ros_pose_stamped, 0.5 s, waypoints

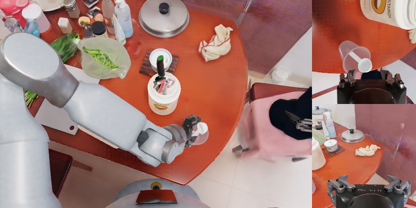R 355 -470 264, 74 33 -58, 41 -91 0, 100. L 312 -155 156, 34 -53 -78, 82 -24 52, 64. Camera 96 0 1020, 34 -1 -94, -2 -100 0
right_pose: {position: {x: 0.3551, y: -0.4699, z: 0.2640}, orientation: {x: -0.869, y: -0.186, z: -0.448, w: 0.096}}
right_gripper: {position: 0.0995}
left_pose: {position: {x: 0.3116, y: -0.1550, z: 0.1555}, orientation: {x: 0.787, y: 0.520, z: -0.004, w: 0.331}}
left_gripper: {position: 0.0641}

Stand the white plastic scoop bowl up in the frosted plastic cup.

right_pose: {position: {x: 0.3551, y: -0.4701, z: 0.2640}, orientation: {x: -0.869, y: -0.185, z: -0.448, w: 0.096}}
right_gripper: {position: 0.1004}
left_pose: {position: {x: 0.2946, y: -0.1342, z: 0.2438}, orientation: {x: 0.787, y: 0.519, z: -0.010, w: 0.333}}
left_gripper: {position: 0.1018}
